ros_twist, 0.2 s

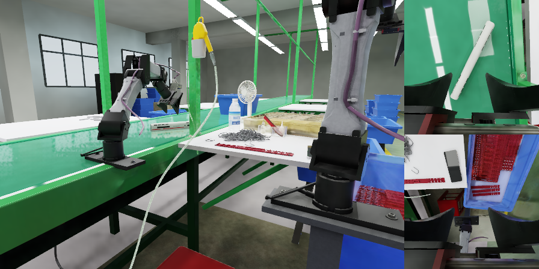R 280 -363 298, 46 -2 -89, -2 -100 1, 87. L 566 519 103, 69 -7 -72, -11 -99 -1, 87. Camera -467 -307 226, 84 51 -19, 52 -86 0

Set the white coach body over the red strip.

right_twist: {linear: {x: 0.000, y: 0.000, z: 0.000}, angular: {x: 0.00, y: 0.00, z: 0.00}}
right_gripper: {position: 0.087}
left_twist: {linear: {x: 0.074, y: 0.008, z: -0.063}, angular: {x: 0.00, y: -0.01, z: -0.02}}
left_gripper: {position: 0.087}
